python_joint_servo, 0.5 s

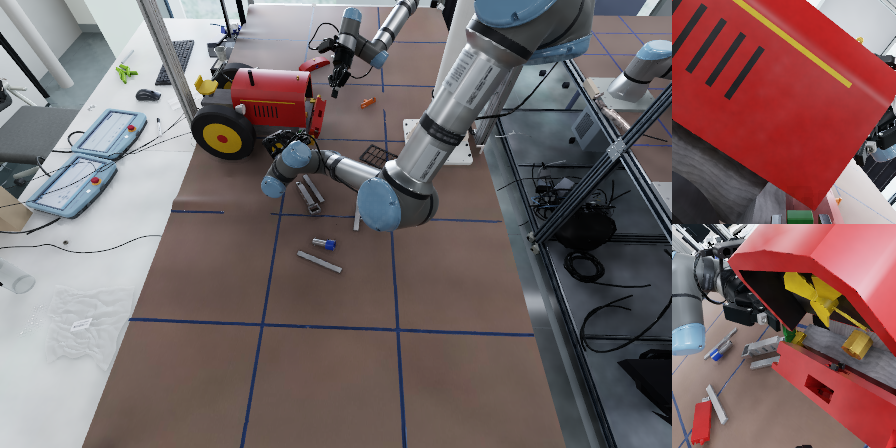R joints 31 -67 92 -16 108 58, 424 -60 182, 21 79 -57, 57 -58 -58, 1. L joints -46 -125 -69 -40 -227 111, 542 129 142, -18 -97 -16, -82 6 57, 28. Camera 375 1114 1009, 2 -56 -83, -100 -3 0
right.servo_j([0.540, -1.177, 1.613, -0.281, 1.892, 1.009])
right.gripper.move(0.001)
left.servo_j([-0.799, -2.189, -1.201, -0.704, -3.963, 1.932])
left.gripper.move(0.028)

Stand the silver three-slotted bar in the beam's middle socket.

right.gripper.move(0.000)
left.servo_j([-0.851, -2.116, -1.244, -0.774, -3.890, 1.798])
